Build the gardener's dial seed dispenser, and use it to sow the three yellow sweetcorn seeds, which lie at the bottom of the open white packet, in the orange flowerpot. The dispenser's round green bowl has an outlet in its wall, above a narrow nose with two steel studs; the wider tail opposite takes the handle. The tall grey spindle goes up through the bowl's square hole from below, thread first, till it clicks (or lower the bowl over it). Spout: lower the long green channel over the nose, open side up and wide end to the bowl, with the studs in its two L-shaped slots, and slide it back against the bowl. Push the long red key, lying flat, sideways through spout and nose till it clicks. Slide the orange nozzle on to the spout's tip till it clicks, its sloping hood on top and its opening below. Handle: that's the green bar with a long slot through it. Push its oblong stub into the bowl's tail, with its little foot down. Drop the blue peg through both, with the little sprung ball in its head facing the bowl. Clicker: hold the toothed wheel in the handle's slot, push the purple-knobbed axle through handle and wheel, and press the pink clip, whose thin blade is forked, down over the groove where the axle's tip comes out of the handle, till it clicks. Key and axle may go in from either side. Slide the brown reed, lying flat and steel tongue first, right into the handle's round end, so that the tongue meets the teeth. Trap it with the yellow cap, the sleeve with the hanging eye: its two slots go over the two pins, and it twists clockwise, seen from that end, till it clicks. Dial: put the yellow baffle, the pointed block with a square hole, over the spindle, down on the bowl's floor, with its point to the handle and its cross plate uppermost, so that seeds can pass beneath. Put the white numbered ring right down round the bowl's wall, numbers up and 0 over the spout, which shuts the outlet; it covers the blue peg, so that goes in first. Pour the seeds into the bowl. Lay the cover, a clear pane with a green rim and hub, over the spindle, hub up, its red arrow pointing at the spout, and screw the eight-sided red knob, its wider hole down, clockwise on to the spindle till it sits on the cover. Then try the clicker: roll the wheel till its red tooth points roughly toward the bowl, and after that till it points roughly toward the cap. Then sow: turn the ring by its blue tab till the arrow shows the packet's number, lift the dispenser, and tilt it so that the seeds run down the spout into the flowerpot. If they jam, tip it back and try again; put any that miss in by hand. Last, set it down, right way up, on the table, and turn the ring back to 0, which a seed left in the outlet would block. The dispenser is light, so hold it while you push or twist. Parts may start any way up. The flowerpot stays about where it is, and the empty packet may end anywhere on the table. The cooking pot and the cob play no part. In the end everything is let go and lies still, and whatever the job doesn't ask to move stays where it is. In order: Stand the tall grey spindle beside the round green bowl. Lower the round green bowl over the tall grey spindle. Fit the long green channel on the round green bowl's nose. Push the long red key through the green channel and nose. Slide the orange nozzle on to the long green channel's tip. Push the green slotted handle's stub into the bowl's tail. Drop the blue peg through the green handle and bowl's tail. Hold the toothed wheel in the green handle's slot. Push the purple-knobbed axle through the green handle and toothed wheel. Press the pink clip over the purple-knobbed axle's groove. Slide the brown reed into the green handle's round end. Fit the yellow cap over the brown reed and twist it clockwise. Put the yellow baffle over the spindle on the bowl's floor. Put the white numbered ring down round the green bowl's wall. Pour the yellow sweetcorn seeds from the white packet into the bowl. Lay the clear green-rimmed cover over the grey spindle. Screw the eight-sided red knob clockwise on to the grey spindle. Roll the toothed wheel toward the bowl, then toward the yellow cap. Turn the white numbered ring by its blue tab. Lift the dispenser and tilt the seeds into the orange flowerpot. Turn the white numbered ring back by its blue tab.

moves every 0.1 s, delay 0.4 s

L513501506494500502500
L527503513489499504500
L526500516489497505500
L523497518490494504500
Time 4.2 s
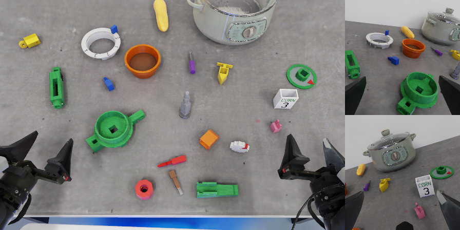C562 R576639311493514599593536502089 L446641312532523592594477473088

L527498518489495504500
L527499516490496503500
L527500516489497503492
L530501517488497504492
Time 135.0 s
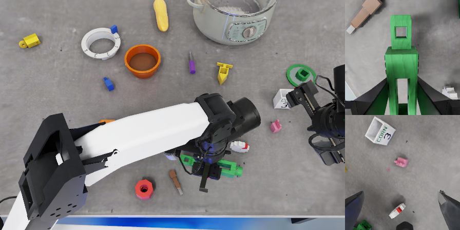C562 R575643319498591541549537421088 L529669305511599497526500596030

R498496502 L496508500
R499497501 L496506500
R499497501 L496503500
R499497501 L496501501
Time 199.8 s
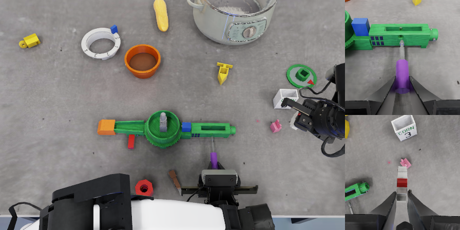C562 R575641320495590542589523461012 L534672308499551586600499501015

R491503502497505506490
R481506503494511511490
R475508504492514514490
R475509504491516515490
R476508504491516514490
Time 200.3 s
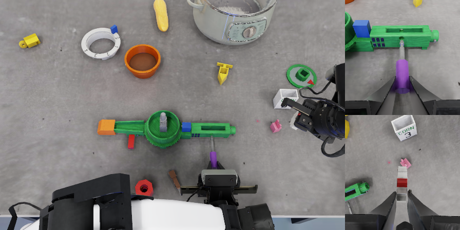C562 R575641320495590542589523461012 L533672308499550587600500501015

R476508504490516514490
R475508504489516513490
R475509504489517513490
R475509503488517513490
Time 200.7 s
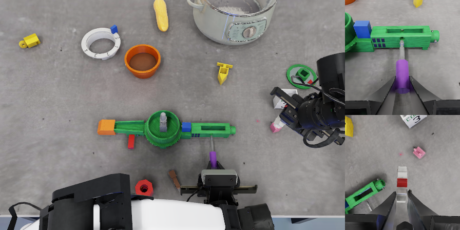C562 R568644322487593536579531447012 L533672308499550587600500501015

R476508504488517512490
R476508505488516511490
R475508504487516511490
R475508504487516511490
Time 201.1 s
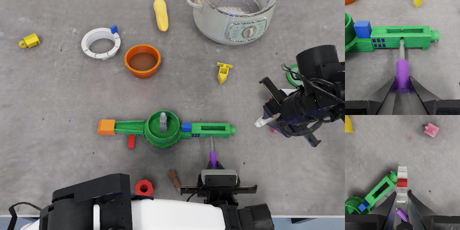C562 R557647324477594526559535427012 L533671308499550587600500501015

R475508504486516510490
R476509504485516509490
R476509504485516509490
R478509503485515508490
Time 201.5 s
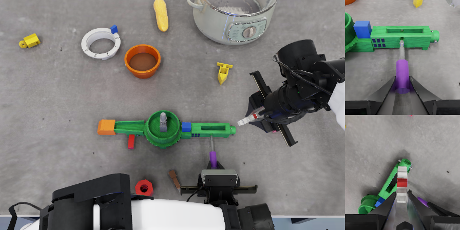C562 R548650326468593517538529412012 L533671308499550587600500501015

R480508502487513506490
R484507501489511505490
R490505499493507503490
R494506499494505502490
